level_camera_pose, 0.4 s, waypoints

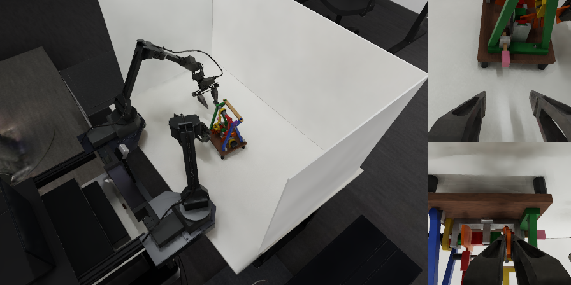R -23 1129 874, 56 75 34, -53 1 85, 3. L -14 1125 1053, 39 65 -65, -86 0 -51, 49. Camera 1231, 0 81 58, 100 0 0
R494782469556575534447501585003 L496781513539565435414500449049

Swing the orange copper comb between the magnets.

R489777466542587527449498586000 L496781513539565435414500449050
